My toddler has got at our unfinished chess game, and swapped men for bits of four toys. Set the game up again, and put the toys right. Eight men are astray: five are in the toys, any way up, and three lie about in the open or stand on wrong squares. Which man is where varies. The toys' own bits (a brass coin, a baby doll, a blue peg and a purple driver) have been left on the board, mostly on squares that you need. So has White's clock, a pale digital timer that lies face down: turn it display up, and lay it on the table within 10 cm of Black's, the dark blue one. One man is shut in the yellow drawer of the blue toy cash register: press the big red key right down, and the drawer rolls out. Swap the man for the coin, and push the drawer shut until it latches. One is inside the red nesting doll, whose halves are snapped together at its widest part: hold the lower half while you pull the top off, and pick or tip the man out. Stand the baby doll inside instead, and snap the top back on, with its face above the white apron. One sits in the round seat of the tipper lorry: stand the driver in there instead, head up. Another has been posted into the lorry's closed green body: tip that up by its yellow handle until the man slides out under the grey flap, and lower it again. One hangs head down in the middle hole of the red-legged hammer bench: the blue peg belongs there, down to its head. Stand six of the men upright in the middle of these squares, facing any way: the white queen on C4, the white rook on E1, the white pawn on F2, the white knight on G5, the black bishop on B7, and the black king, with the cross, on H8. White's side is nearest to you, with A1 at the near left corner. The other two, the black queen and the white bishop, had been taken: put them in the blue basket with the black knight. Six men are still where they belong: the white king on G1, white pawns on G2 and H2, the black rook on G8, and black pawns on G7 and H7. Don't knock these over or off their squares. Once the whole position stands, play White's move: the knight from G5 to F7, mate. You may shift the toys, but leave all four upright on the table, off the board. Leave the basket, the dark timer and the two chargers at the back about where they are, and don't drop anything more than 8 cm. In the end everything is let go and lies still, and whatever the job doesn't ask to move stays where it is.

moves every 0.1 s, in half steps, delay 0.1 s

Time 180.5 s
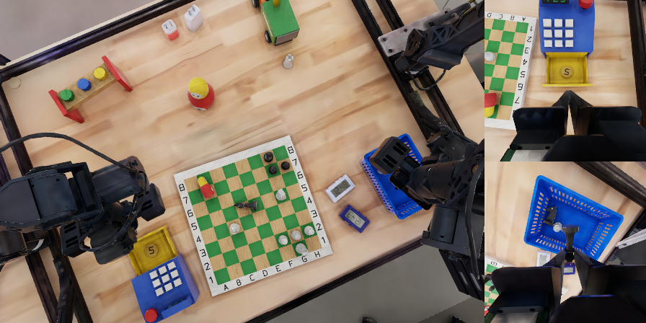C584 R576656255500600500576500435014 L442661233518591462410500457000

R516508491500496500490
R513508494500496500490
R511504495
R509504496500496500490
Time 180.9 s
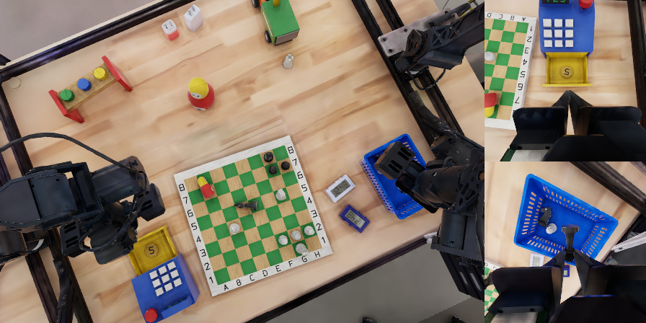C584 R579657254500600500578500437014 L442661233518591462410500457000

R509504496
R509504496
R509502496499498498490
R505502498
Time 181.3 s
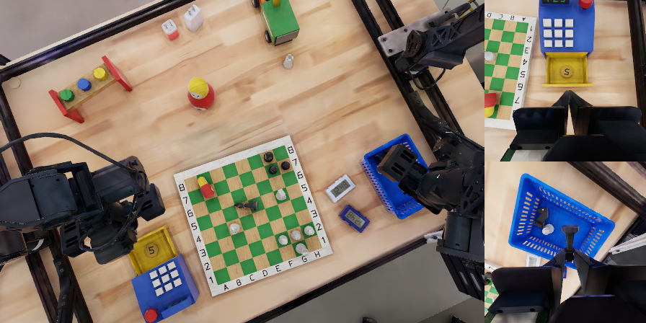C584 R580658253500600500579500439014 L442661233518591462410500457000

hold
hold
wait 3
R500526500
R501546502
